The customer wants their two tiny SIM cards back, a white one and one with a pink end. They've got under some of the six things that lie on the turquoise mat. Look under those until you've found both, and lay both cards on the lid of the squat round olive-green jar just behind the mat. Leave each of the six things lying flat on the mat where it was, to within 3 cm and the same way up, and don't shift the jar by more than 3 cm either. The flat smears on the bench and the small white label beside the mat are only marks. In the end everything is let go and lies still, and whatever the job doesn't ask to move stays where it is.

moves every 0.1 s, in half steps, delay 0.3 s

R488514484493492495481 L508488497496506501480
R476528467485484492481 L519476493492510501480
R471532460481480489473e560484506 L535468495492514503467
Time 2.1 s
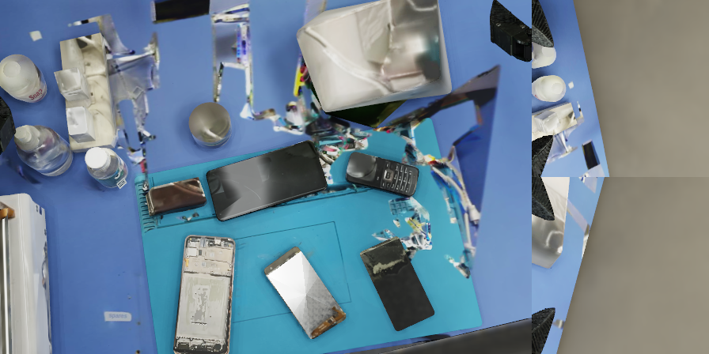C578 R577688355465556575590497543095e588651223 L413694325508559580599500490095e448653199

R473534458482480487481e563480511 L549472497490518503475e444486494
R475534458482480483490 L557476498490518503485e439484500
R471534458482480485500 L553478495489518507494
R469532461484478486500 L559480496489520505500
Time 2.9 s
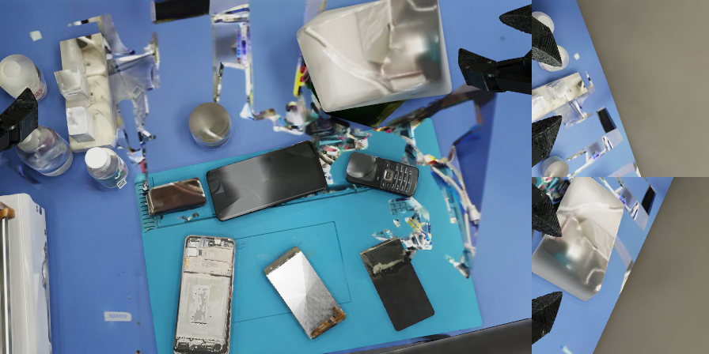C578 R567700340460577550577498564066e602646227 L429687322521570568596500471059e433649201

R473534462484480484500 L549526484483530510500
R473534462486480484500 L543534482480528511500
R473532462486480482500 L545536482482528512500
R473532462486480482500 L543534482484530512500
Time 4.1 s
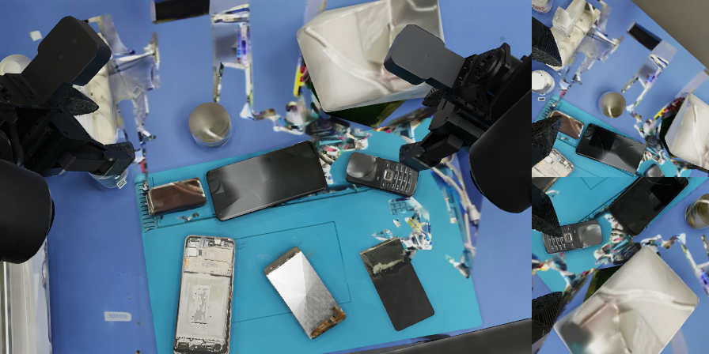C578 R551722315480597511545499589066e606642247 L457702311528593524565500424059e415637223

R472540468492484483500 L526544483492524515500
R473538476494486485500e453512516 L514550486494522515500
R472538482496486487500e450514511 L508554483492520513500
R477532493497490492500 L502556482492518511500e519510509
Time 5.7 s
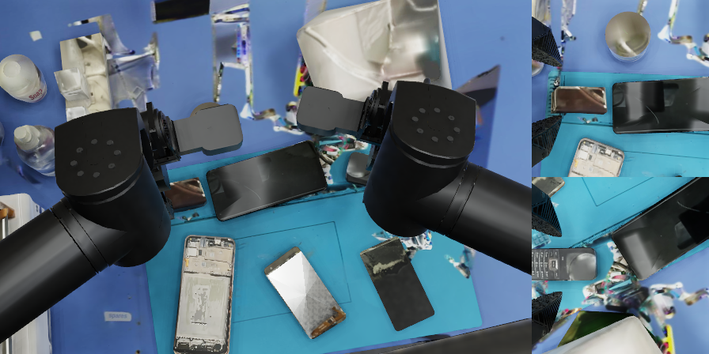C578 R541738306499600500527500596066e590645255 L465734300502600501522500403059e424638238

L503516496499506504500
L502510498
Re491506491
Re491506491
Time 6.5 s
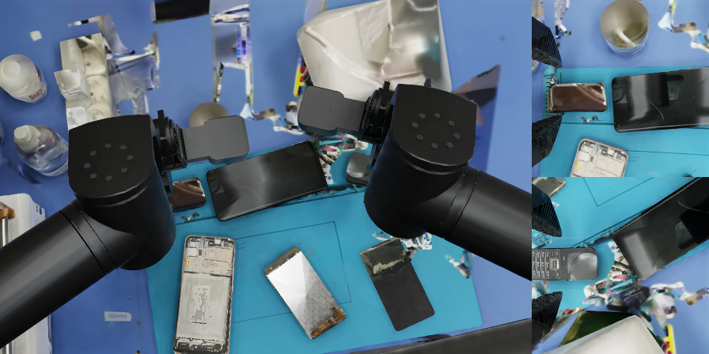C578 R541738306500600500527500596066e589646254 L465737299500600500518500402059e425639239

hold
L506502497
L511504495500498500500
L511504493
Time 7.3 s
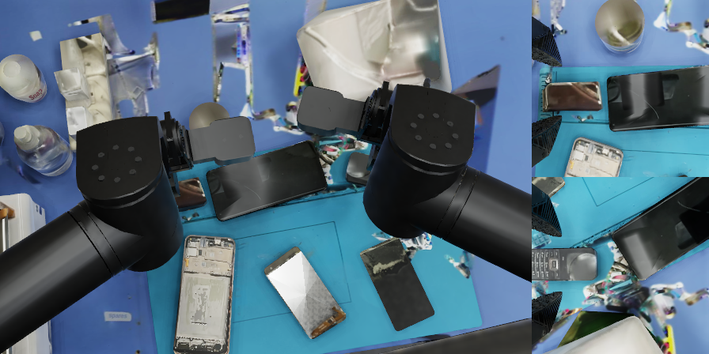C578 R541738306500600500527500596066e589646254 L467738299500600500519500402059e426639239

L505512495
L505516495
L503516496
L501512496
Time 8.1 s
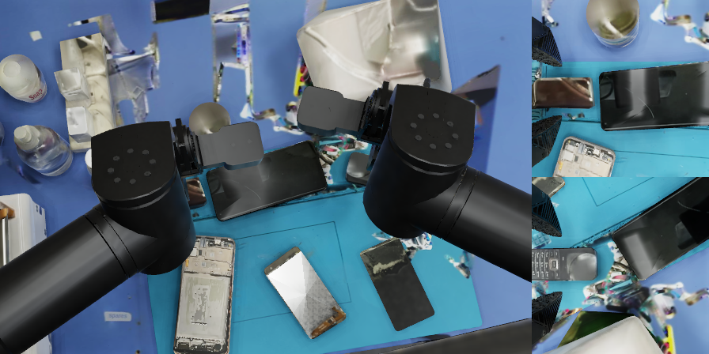C578 R541738306500600500527500596066e589646254 L469742298500600500520501402059e430641239

L500508498
L500508498
L500508498
L501508496
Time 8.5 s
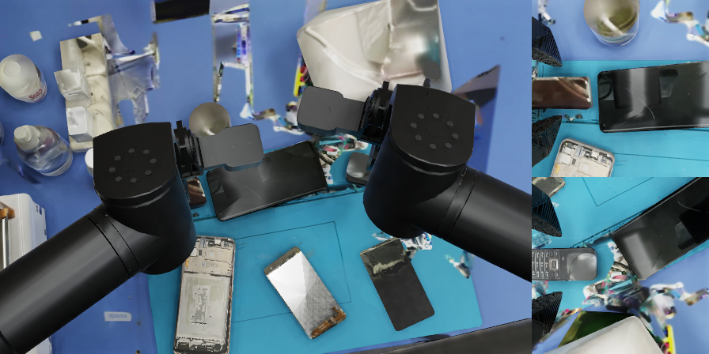C578 R541738306500600500527500596066e589646254 L469744298500600500520501402059e431642239

L501508496
L503510496
L502510498
L500508498
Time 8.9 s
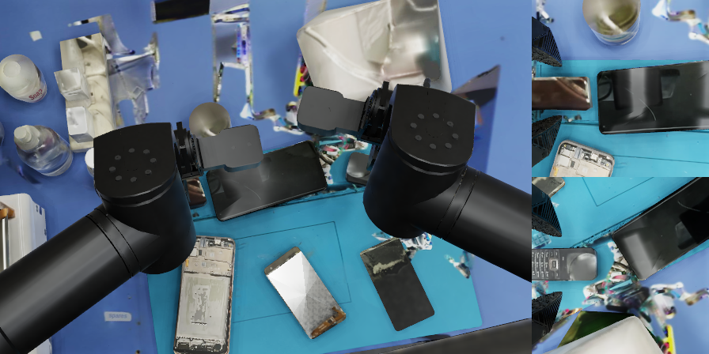C578 R541738306500600500527500596066e589646254 L469745298500600500520501402059e431642239

L500508498
L501508496
L501510496
L500510498
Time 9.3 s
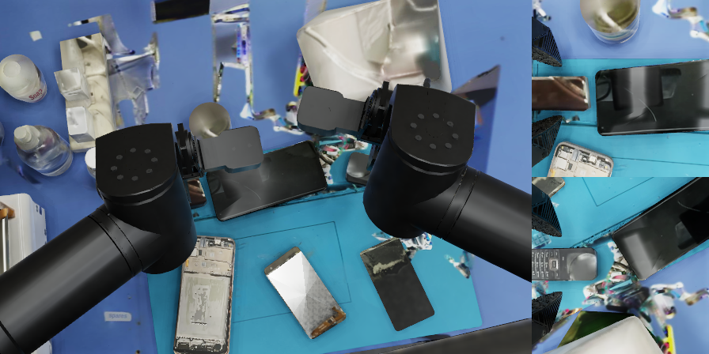C578 R541738306500600500527500596066e589646254 L469747298500600500520501402059e432642239

L500508498
L502508498
L503508496
L503508496
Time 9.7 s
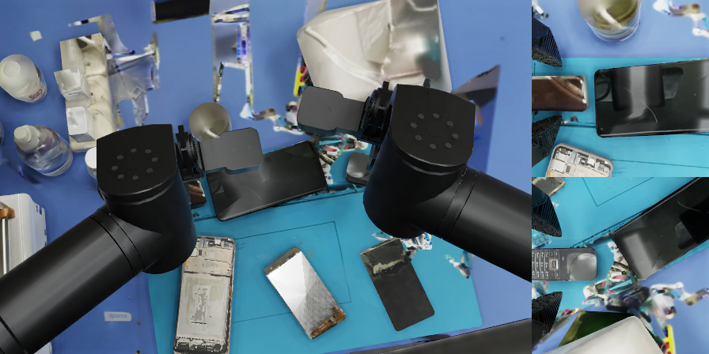C578 R541738306500600500527500596066e589646254 L469749298500600500520501402059e433643239

L500500500
hold
hold
hold
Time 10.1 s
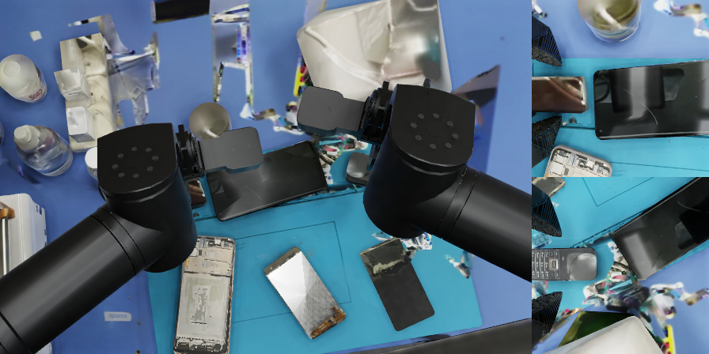C578 R541738306500600500527500596066e589646254 L469749299500600500521500402060e433643239

L500492498
L500486498
L498488500500500500467
L496494499500500500467
L496498497500500502474
L496498497500500502488
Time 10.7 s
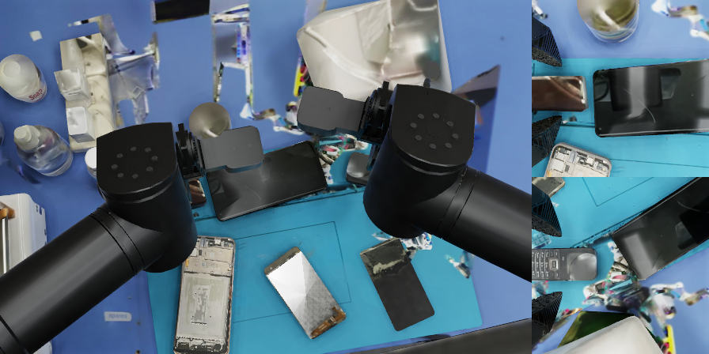C578 R541738306500600500527500596066e589646254 L469748298500600500520500402056e433642239

L494478481500500500488
L493456465500498500488
L489450444
L493450430
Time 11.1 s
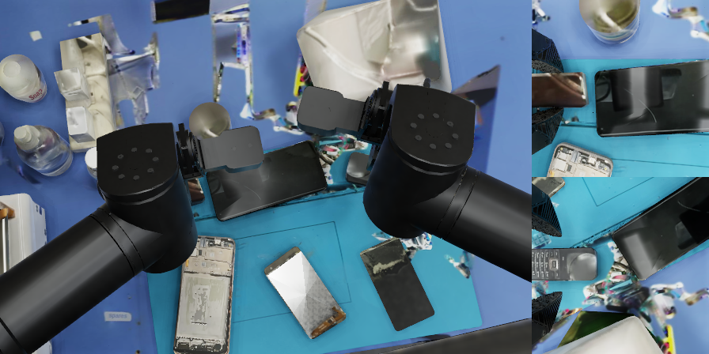C578 R541738306500600500527500596066e589646254 L469746298499600501520501402040e431642238

L493460434
L495468447
L498484469
L500496486
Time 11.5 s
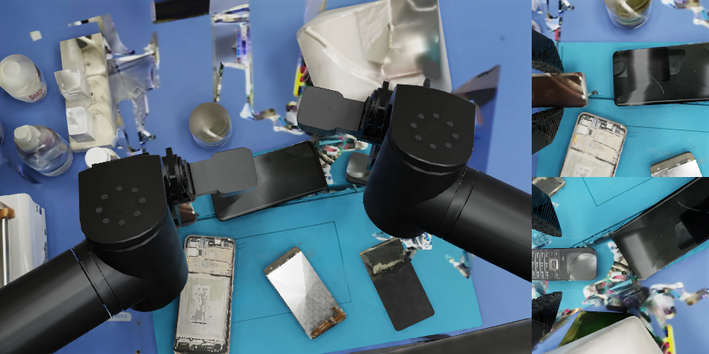C578 R541738306500600500527500596066e589646254 L467737288499600501521501402040e423640233

L499500496
hold
hold
hold
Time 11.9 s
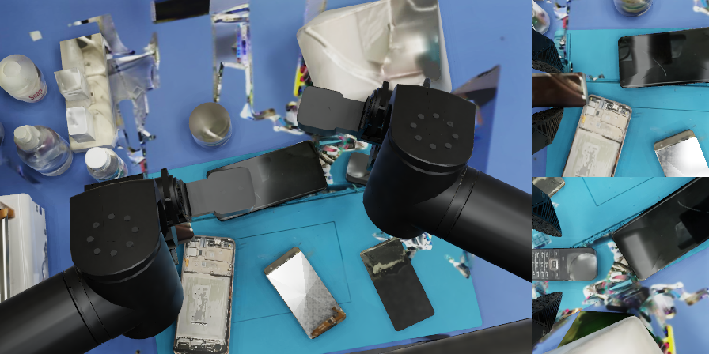C578 R541738306500600500527500596066e589646254 L467734283499600501521501402040e420639230

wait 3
R504506499 L503510521
R508514499 L507518541
R512520498 L511520556
R510520497 L510518560
R511520495498498500500 L509524552
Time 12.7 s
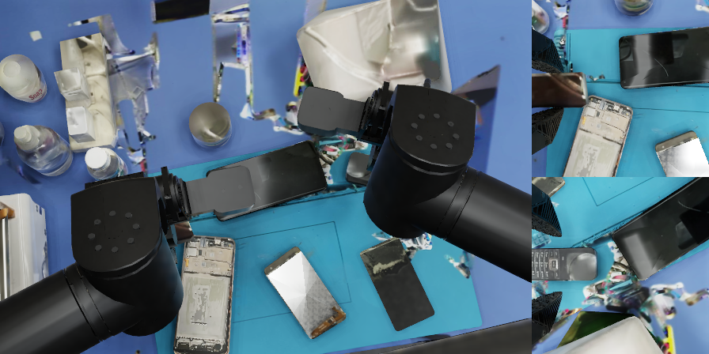C578 R542739306500600500526500596066e589646253 L467735284499600500521500402040e421639231

R508520497 L508528547
R510522499 L504532529
R508522499 L504534519
R503520496 L501530508
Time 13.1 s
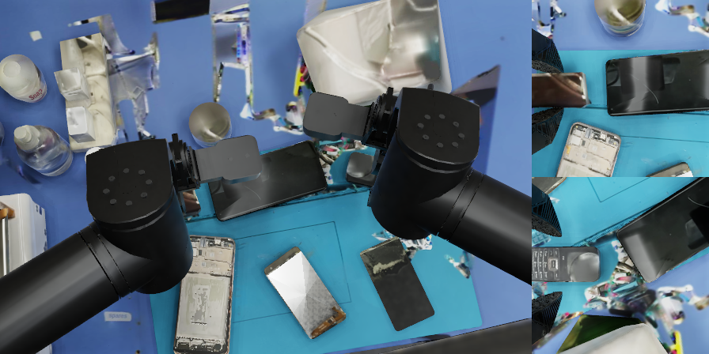C578 R543742306499600500526500597066e589647252 L469740294499600500520500402039e427641236

R500516498 L502522502
R500508500500500500469 L502510500498500498520
R500502500502500500469 L504504501498500498520
R500500500502500500475 L504500503500500500517
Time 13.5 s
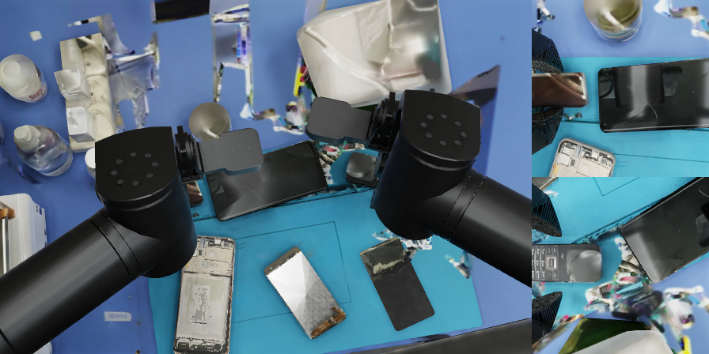C578 R545746306500600500525500597066e588647251 L469746297499600501521501402039e431642238

R500500500500500500489 L504500503500500500507
R505474480500500500489 L503482504
R507450461500500500489 L502464502
R509448447 L499466506
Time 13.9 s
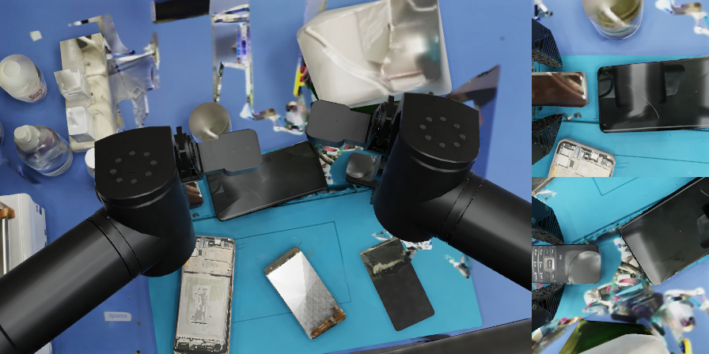C578 R545747305500600500525500597047e589647250 L469747297499600500521500402057e431642238

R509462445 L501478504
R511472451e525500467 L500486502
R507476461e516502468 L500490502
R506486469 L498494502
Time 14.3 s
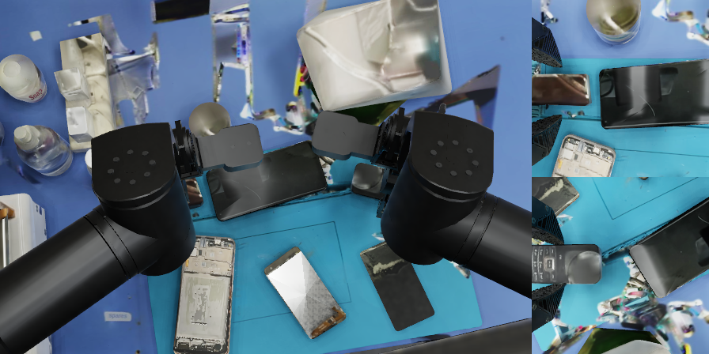C578 R546739298500600500526500597047e594646248 L469742297500600500521500402058e430641238

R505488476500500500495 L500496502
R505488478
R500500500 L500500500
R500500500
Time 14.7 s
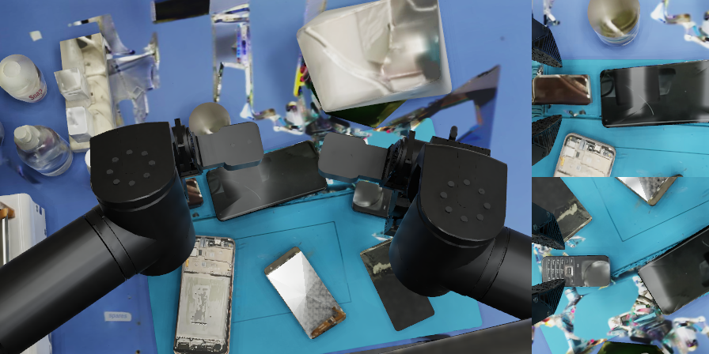C578 R547734291500600500526500597036e598647243 L469740297500600500520500402058e429641239

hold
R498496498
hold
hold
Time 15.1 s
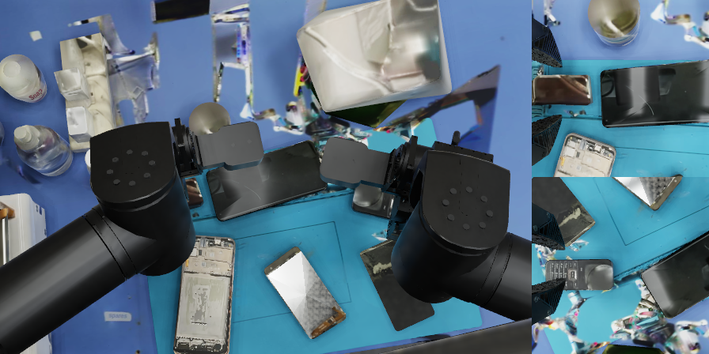C578 R547734290500600500526500597036e598646243 L469740297500600500520500402058e429641239

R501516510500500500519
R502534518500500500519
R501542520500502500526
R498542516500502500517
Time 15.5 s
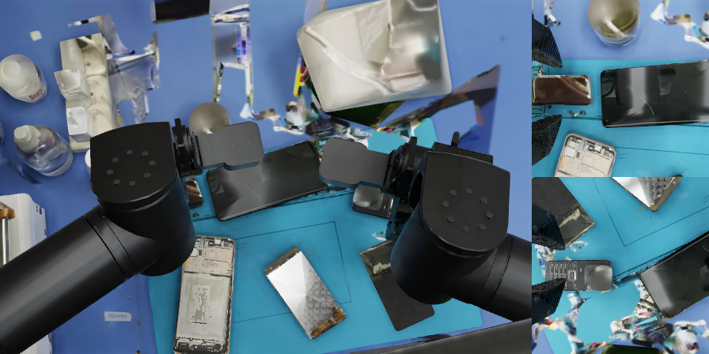C578 R547734290500600500525500597037e598646242 L469740297500600500520500402058e429641239

R497540510500500500510e470512486
R497538504e472512486
R499532496
R500522498
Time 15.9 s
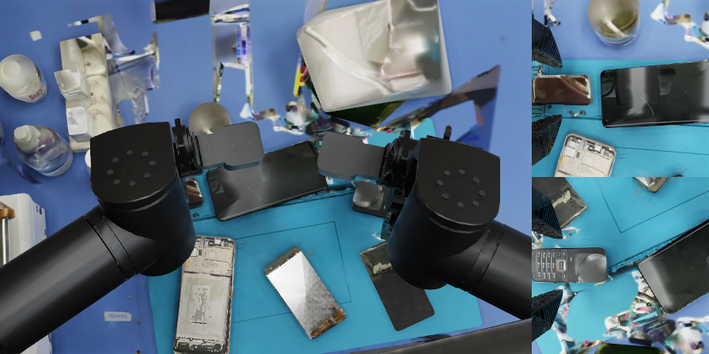C578 R547742295500600501525499597063e595648242 L469740297500600500520500402058e429641239

R500510500500502500470
R500504498500502500470
R498502500500500500476
R500502500500500500489
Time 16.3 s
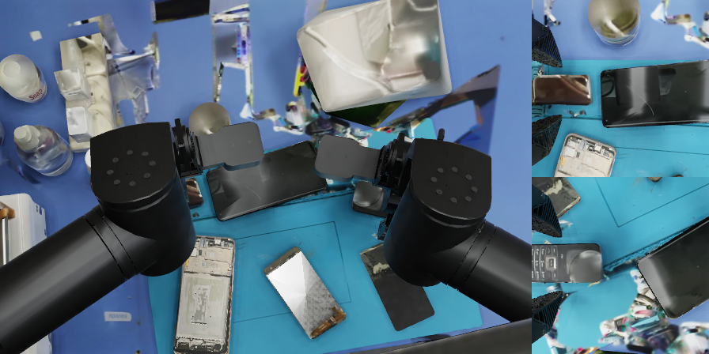C578 R547747295500600501525499597062e591649240 L469740297500600500520500402058e429641239

R500480500500500500489
R500460500500500500489
R499456506
R499466506
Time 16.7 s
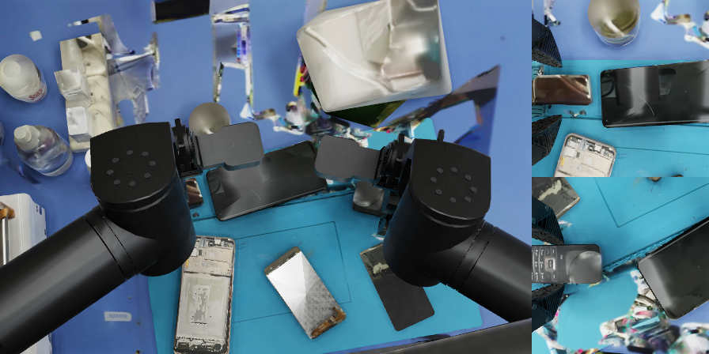C578 R547747294500600500526500597046e592649240 L469740297500600500520500402058e429641239

R499482504
R499494504
hold
hold
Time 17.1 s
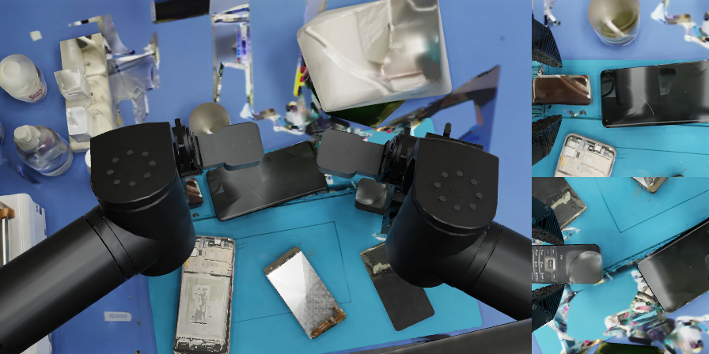C578 R547740294500600500526500597046e594648241 L469740297500600500520500402058e429641239

R497500524 L503502490500516500519
R494502548 L507502479500532500519
R489508555 L506504473498538500533
R489512551 L505504475500538500524
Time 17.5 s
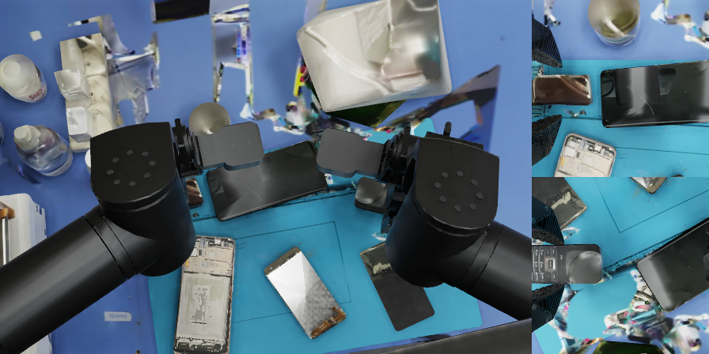C578 R547740295500600500525500597046e594648242 L469740297500600500519500402059e428640239

R491524533 L503502474500538500516
R495530522 L506504473500540500507
R497528508 L505504475500540502500
R497522504 L505504475500538502500
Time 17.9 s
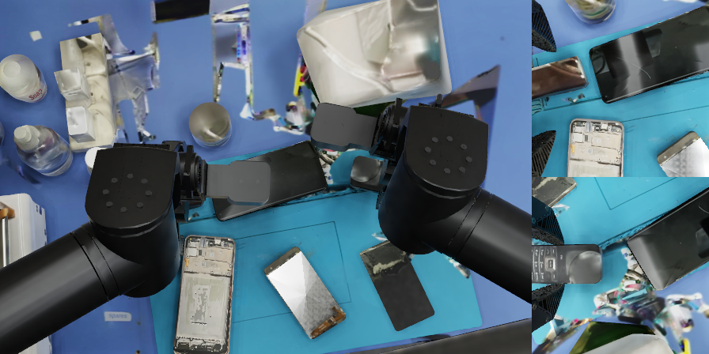C578 R545742304500600500525500597046e590648247 L471741292500600500493500400090e424638238

R496510501500500500519 L505502475500538500500
R496502499500500500519 L503502474500538500500
R498500502500500500517 L503502476500538500500
R498500500500500500507 L505504476500538500500
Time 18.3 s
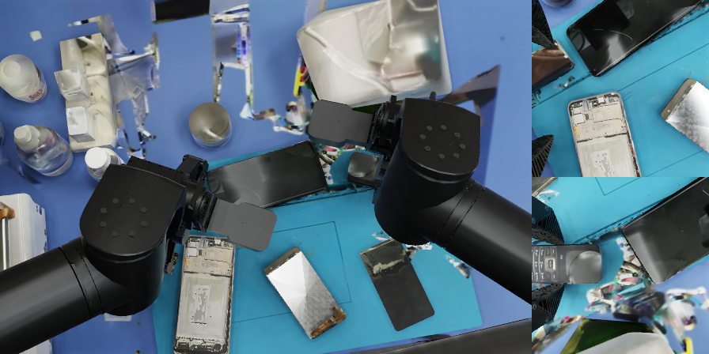C578 R545747305500600500525500597047e587649248 L473742287500600500465500406094e419635238

R498484500 L505504476500538500500
R498470500 L505504476500538500500
R499468504 L503502476500538502500
R501474504 L503502476500538502500
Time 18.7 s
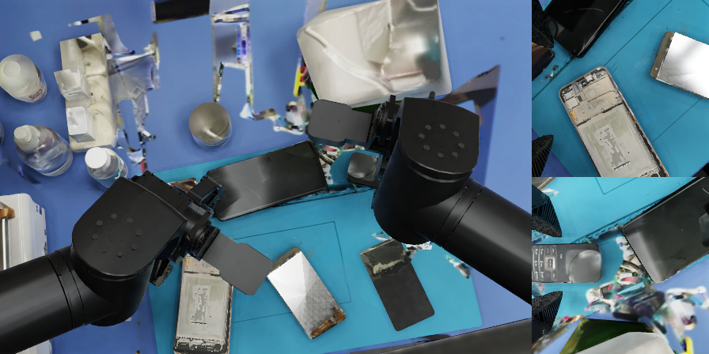C578 R545746305500600500525500597065e587648248 L475743281500600500441500419094e416633238

R502486502 L505502475500538500500
R502496502 L505504476500538500500
L503504476500538500500
L505504478500538500500e497496504
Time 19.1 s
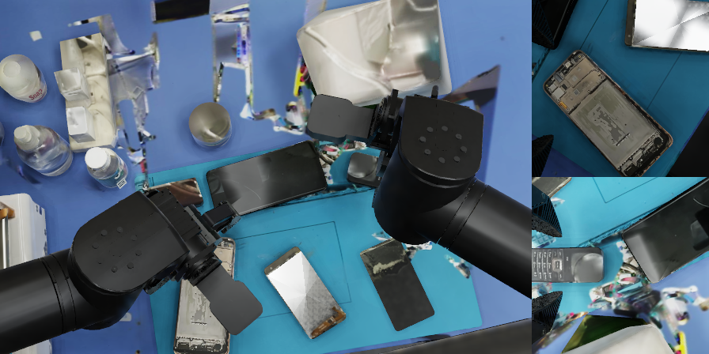C578 R545741305500600500525500597065e589648249 L476744276500600500421500438094e415630240

L503504478500538502500e499498504
L503504476500538502500
L505504475500538500500
L507502479500534500500
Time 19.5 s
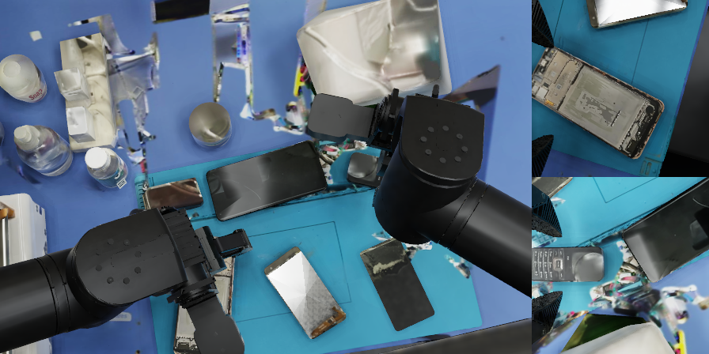C578 R545741305500600500525500597065e589648249 L478745271500600500407501463094e414629241

L504502488500522500500
L507500491500518500500
L505502491500520500500
L506502489500522500500
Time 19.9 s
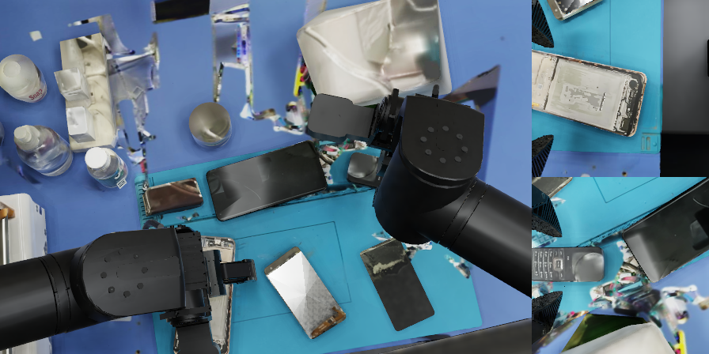C578 R545741305500600500525500597065e589648249 L479745266500600500401500486094e414628243

L501502494502516500500
L503500492502516500500
L504500488500520500500
L505500493500512500500
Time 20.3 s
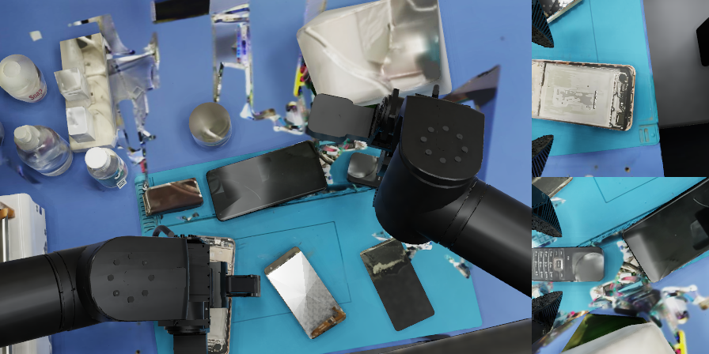C578 R545741305500600500525500597065e589648249 L480746264500600500400500499094e415627245

hold
hold
hold
hold
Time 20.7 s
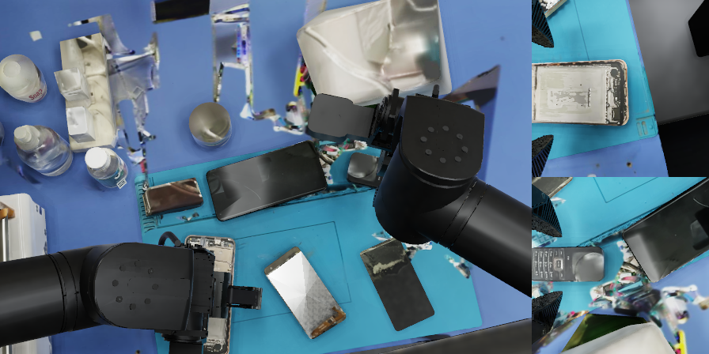C578 R545741305500600500525500597065e589648249 L480746262500600500400500509094e416627246

L498510500
L496522497
L495522495498498500500
L497518496
L498508498500498502468
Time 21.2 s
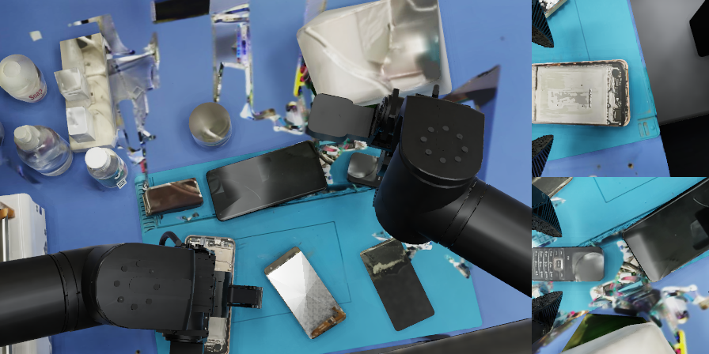C578 R545741305500600500525500597065e589648249 L480747262500600501400500509094e416627246

L500504498500500502468
L500502498500500500472
L500502500500500500486
L481478507500500500489
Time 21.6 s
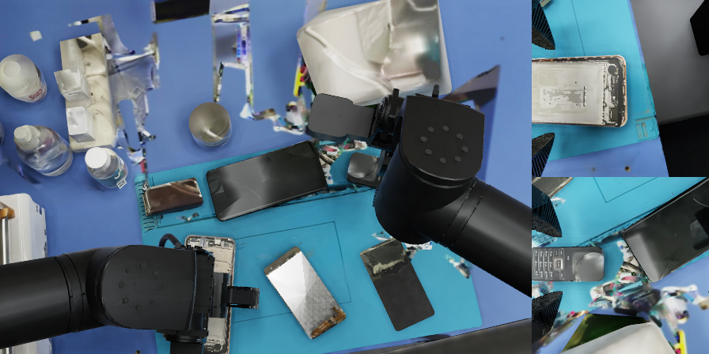C578 R545741305500600500525500597065e589648249 L480750261500600500400500508084e417628246

L464454515500500500489
L439440530500498500489
L430438541
L434448540
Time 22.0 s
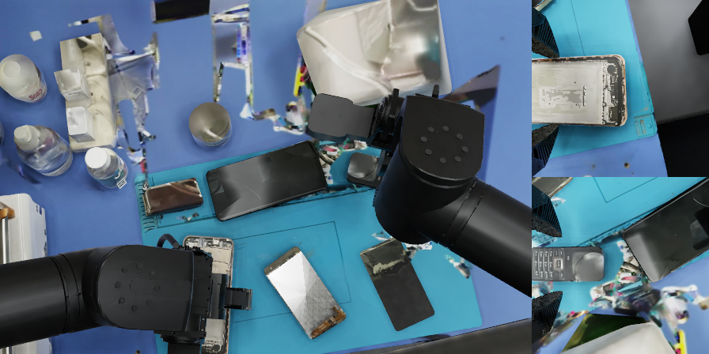C578 R545741305500600500525500597065e589648249 L478747261500600500400500509075e415627245

L449460533
L475478519
L490490511
L502496502
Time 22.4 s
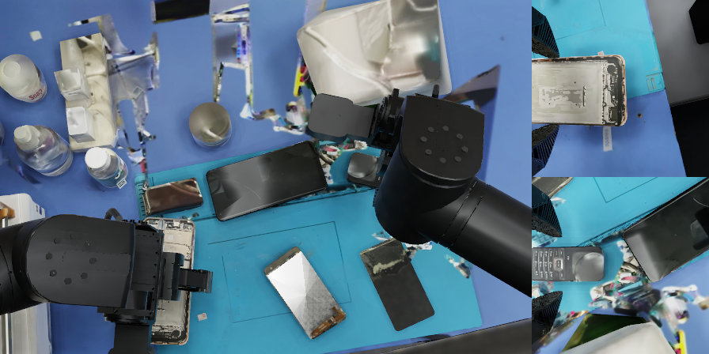C578 R545741305500600500525500597065e589648249 L466737267500600500400500508075e406618244

hold
hold
R482498485501496504481 L476498499
R462498471501492506481 L452498494
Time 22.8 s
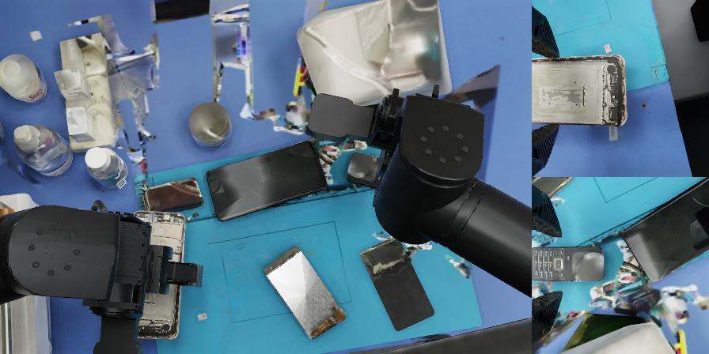C578 R545741305500600500525500597065e589648248 L464735268500600500400500508075e404615243

R451500457501488508466 L436500493
R447500457501488510475 L439500490
R449500457501488510479 L451500491
R449498457501488510489 L461500493
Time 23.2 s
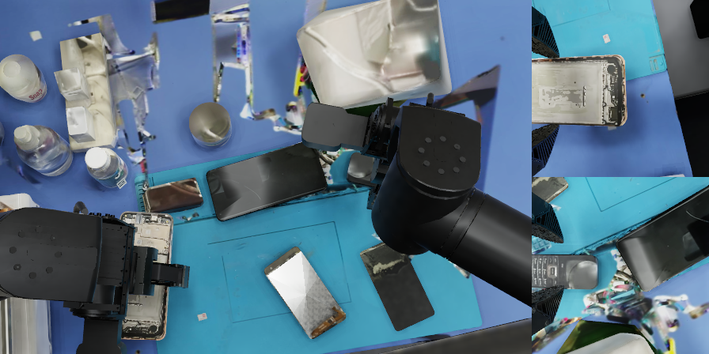C578 R541741303498600502522499598048e589648247 L458735268500600500400500508075e402613241

R447498457501488510495 L480500497
R447498459499488510500 L492500499
R447498459499490510500
R447498459501490510500
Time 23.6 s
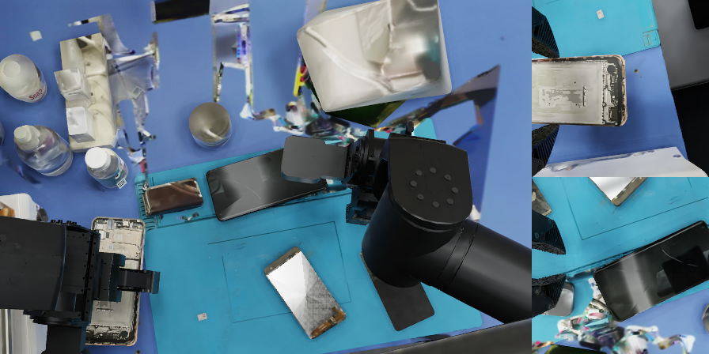C578 R532740295491600502514499599024e589649242 L449735266500600500400500508075e398610237

R447498457501488510500
R449498457499488510500
R449498459499488510500
R447498459499488510500
